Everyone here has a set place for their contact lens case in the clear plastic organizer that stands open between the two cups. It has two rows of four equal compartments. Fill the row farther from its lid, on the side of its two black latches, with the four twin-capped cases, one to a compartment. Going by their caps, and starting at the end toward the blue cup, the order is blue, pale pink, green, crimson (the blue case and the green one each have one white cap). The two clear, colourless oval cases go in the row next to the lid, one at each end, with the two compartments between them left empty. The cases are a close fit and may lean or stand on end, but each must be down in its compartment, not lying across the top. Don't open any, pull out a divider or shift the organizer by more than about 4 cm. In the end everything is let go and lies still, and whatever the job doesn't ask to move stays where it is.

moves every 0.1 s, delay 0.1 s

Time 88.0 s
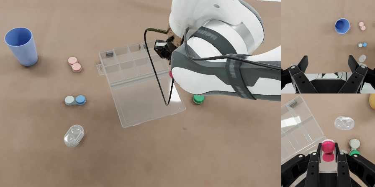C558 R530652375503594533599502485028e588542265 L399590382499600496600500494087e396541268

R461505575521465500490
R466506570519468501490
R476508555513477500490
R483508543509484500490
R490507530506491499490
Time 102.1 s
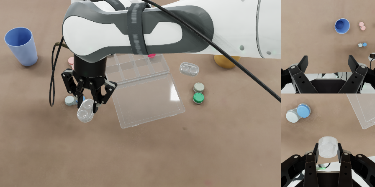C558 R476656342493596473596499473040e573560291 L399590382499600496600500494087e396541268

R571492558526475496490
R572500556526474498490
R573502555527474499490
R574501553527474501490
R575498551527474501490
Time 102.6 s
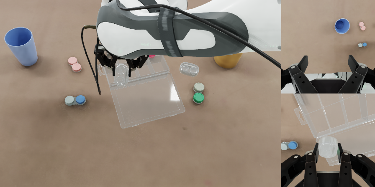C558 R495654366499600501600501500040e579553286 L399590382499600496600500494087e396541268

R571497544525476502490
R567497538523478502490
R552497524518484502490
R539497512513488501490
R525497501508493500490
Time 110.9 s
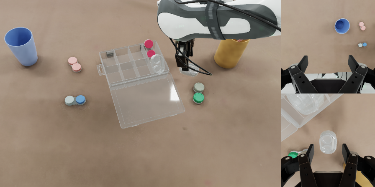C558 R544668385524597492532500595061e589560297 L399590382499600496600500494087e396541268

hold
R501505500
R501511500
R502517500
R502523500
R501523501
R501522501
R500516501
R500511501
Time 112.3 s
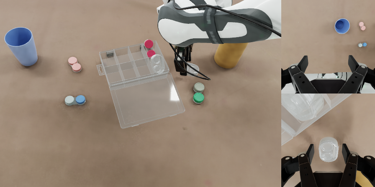C558 R544674385523597490532502595061e589562300 L399590382499600496600500494087e396541268

R503502501
R502501501
R501499501
hold
hold
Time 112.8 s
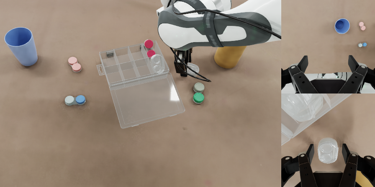C558 R545675385524597492531500595061e589562300 L399590382499600496600500494087e396541268

hold
R500499500500500500460
R500499500500500500460
R500499500500500500460
R500498500500500500460
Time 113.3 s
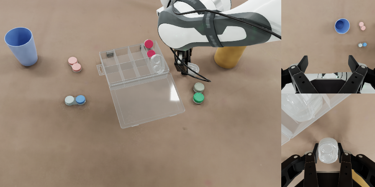C558 R545675385524597492532500595040e589562299 L399590382499600496600500494087e396541268

R500494500500501500461
R500489500500501500461
R492473498501504503461
R484458496501507506490
R468446492504514512490
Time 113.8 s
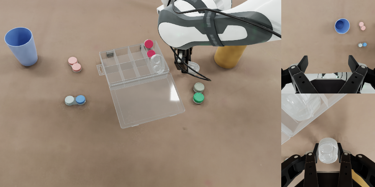C558 R544671386524597494534497594040e589560297 L399590382499600496600500494087e396541268

R454440487505520518490
R445449484508525522490
R441463482510527525490
R442482480513528524490
R444495478514529523490
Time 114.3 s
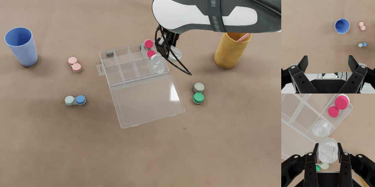C558 R525655385502600503556496582040e588553289 L399590382499600496600500494087e396541268

R445500477515530522490
R444500477516530521490
R444498478518529519490
R450496482519527514490
R465496487515520510490
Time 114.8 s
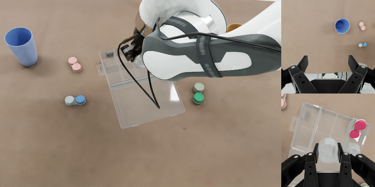C558 R501655379481594530583499556040e585548280 L399590382499600496600500494087e396541268

R469495491514519509490
R472493496514518508490
R480493500511515506490
R484494500508511504490
R488493503506508503490
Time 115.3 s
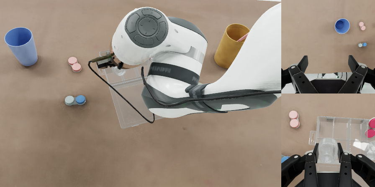C558 R488655374482585550593499536040e579548277 L399590382499600496600500494087e396541268

R494492508504505502490
R498492510503503501490
R500493510502502500490
R500493510
R499494509
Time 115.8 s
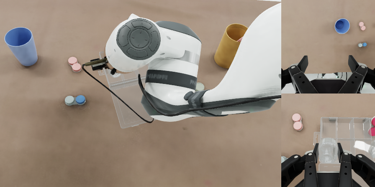C558 R486655373482583553595500532040e577548276 L399590382499600496600500494087e396541268

R499494509
R499495508
R500497505
R500500503
hold
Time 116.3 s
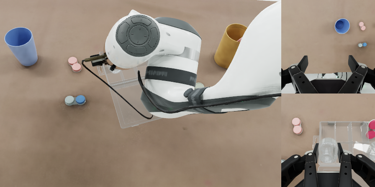C558 R486653375483582555595500531040e577548276 L399590382499600496600500494087e396541268

R499502500
R499502500
R499502500
R499502500
R499502500
R499502500
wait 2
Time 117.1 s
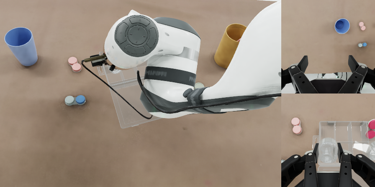C558 R487654375483582554595499530040e577548276 L399590382499600496600500494087e396541268

hold
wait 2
R499504500
R499508499
R499514499
R499518499
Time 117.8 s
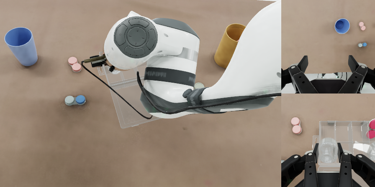C558 R486655375484582555595499530040e577549277 L399590382499600496600500494087e396541268

R499519500
R498519500
R498516501
R498514501
R498509501
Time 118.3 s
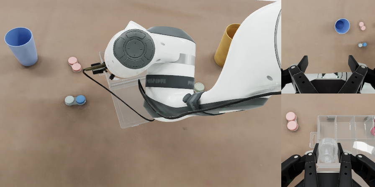C558 R487662375484582554595498530040e575551280 L399590382499600496600500494087e396541268

R498506500
R498503500
hold
hold
hold
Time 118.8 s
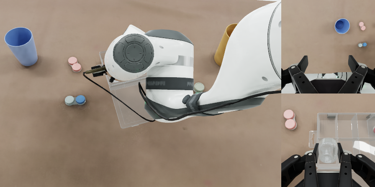C558 R486664375484582554595499530040e574552281 L399590382499600496600500494087e396541268

hold
hold
hold
hold
hold
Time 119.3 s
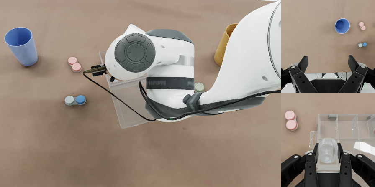C558 R486664375483582555595500530040e574552281 L399590382499600496600500494087e396541268

hold
R500500499500500500514
R501500500500500500514
R500494499499503500514
R499489498498505500507
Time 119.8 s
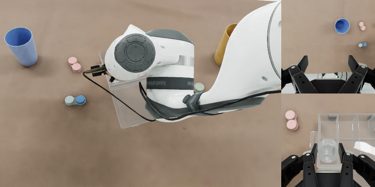C558 R486664375483582554595500530054e574552281 L399590382499600496600500494087e396541268

R495483494493514499500
R492477488489523497500
R486480481483532497500
R482485476480536498500
R479493474477540501500
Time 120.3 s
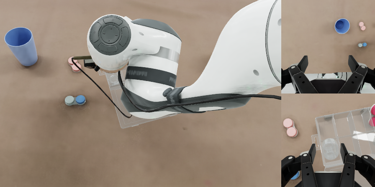C558 R484658374497587549600500506054e572552280 L399590382499600496600500494087e396541268

R477502475476542504500
R475508477475543507500
R473511478475543509500
R472510478476543512500
R471507476476543514500
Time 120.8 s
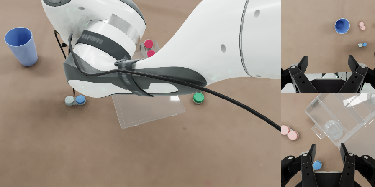C558 R477657367511597522585502448054e564558284 L399590382499600496600500494087e396541268

R471504473478543516500
R471500472479543518500
R474500471482542520500
R475501472484542521500
R479512474487538521500
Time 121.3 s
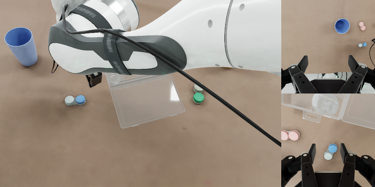C558 R467659361494600501543503410054e562562288 L399590382499600496600500494087e396541268

R485523472489535519500
R493524472492525514500
R499520473494517510500
R503508476495510506500
R505498480495505504500
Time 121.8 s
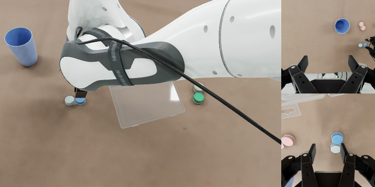C558 R461669358477597501511503401054e563562289 L399590382499600496600500494087e396541268

R505492482495502503500
R505490484496501503500
R505491484496500503500
R505493484496500503500
R505494486497500502500
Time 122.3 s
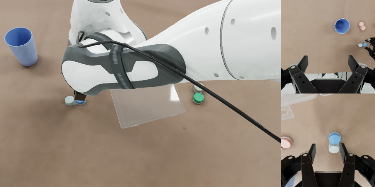C558 R461668356476597499508501400054e564561288 L399590382499600496600500494087e396541268

R504496490
R503499494
R500501498
R499502501
R498502502
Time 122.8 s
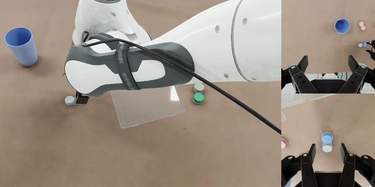C558 R463667353475597498509500400054e566559286 L399590382499600496600500494087e396541268

R497501502
R497501502
R497501502
R497501502
R497501502
R497501502
R497501502
R497507502
R496514502
R496519502
R496523502
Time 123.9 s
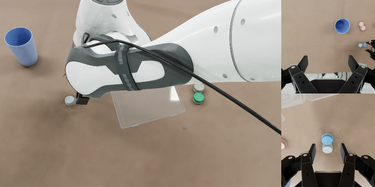C558 R463669353475597498509500400054e566559287 L399590382499600496600500494087e396541268

R497520502
R498516502
R498509502
R499503502
R499500502
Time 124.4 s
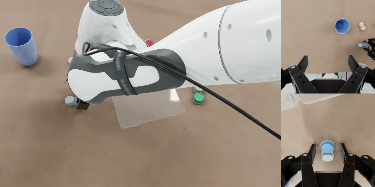C558 R462675353474596497509499400054e564562289 L399590382499600496600500494087e396541268

R499499502
R499499502
R499499502
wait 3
R502501501
R502501501
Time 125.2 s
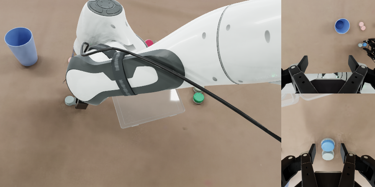C558 R461675354474596497509500400054e564562289 L399590382499600496600500494087e396541268

R502501501
R502500501
hold
hold
hold
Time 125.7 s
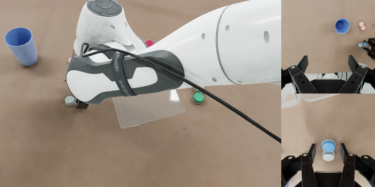C558 R462675354474597498510500400054e564562289 L399590382499600496600500494087e396541268

hold
R500500500499500500460
R500500500499500500460
R500500500499500500460
R500500500499500500466
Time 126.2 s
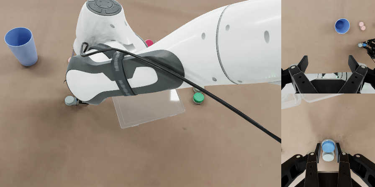C558 R462675354475597497510500400027e564562289 L399590382499600496600500494087e396541268

R501496502500498499474
R502492504500495498474
R505476510501486494474
R508462516502478491490
R512446523505468487490
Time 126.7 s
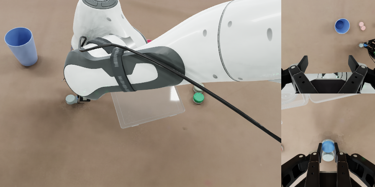C558 R464670355481598495520499402027e563562289 L399590382499600496600500494087e396541268

R513436528506462485490
R513440530509458484490
R510449530510457484490
R506470529512456485490
R505487528513455486490
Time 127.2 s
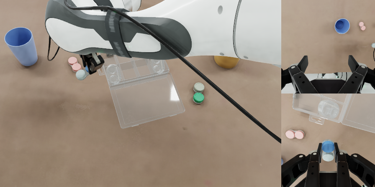C558 R472649365502600502560500420027e563563289 L399590382499600496600500494087e396541268

R506499528515454487490
R509504528516454488490
R510503528518454491490
R514502525519454493490
R519500521520454496490
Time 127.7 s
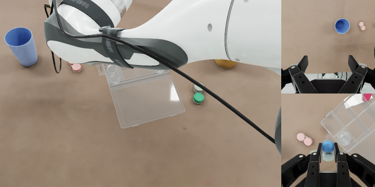C558 R473648381509595531596500470027e562563288 L399590382499600496600500494087e396541268

R525497517521454497490
R528503512519458499490
R529510507517462500490
R524516499512472500490
R518518494507480500490
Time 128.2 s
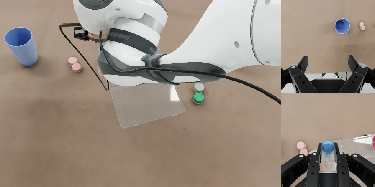C558 R478650391491585552599501516027e569557287 L399590382499600496600500494087e396541268

R511511489503488500490
R506502488502492500490
R504496489501495500490
R504495490501496501490
R505495490501497501490
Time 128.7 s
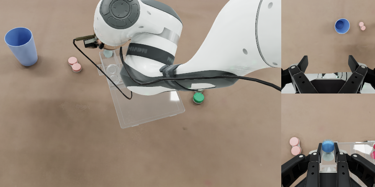C558 R480655392484582554596500528027e572556287 L399590382499600496600500494087e396541268

R505495490
R507496491
R507497493
R505498496
R502500499
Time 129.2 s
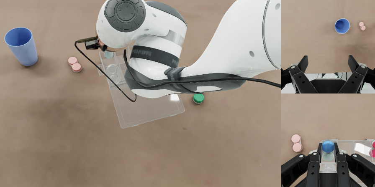C558 R481653389483582555595500530027e573555285 L399590382499600496600500494087e396541268

hold
R498502502
R497502502
R497502502
R497502502
R497502502
R497502503
R497502503
R497502503
R497501503
R498500503
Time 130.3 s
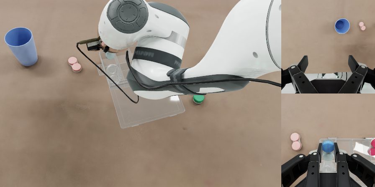C558 R482653388483582555595500530027e573554285 L399590382499600496600500494087e396541268

R498499503
R498499502
R499499502
hold
hold
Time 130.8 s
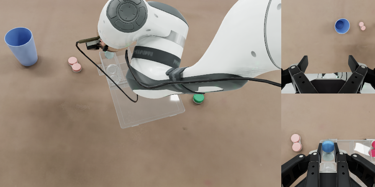C558 R481653389482582555595500530027e573555285 L399590382499600496600500494087e396541268

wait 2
R501506499
R501511499
R501519500
R501524500
R500525500
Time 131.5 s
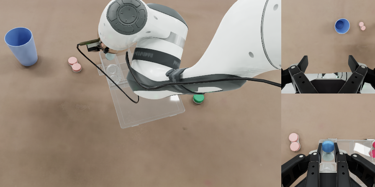C558 R482657390483582554595499532027e572556287 L399590382499600496600500494087e396541268

R499523499
R497517498
R496510498
R496504498
R496500499500503501490
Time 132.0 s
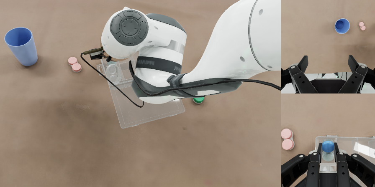C558 R483664390482583554595499533027e571558289 L399590382499600496600500494087e396541268

R497498499501503501490
R498498499500503501490
R498499498
R498499498
R499499498
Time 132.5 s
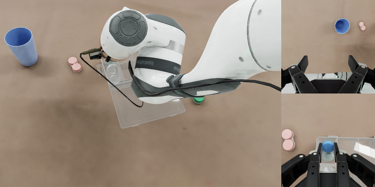C558 R482664390482582554595500532027e571559289 L399590382499600496600500494087e396541268

R499500499
hold
hold
hold
hold
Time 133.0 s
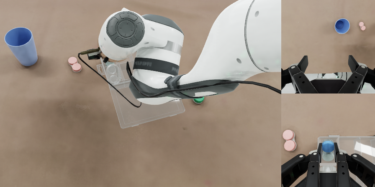C558 R481664389483582554595500530027e570559289 L399590382499600496600500494087e396541268

hold
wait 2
R501499500500500500523
R501499499500500500523
R500494499500499500523
R500489499500499500514
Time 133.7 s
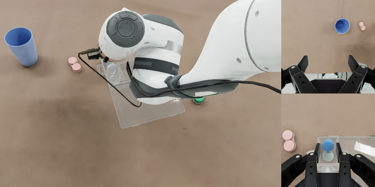C558 R482664390483582554595500530049e570558289 L399590382499600496600500494087e396541268

R490478497499497500500
R481469494498494499500
R463477489496489498500
R450488486494485498500
R444512486493483498500
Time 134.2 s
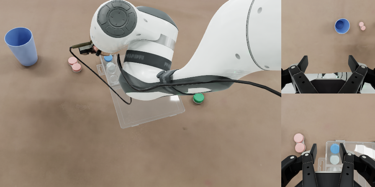C558 R473656388481583553593499536050e569560289 L399590382499600496600500494087e396541268

R441533489492483498500
R452540495493486499500
R462538499494489500500
R475525501495493500500
R485511501497495501500
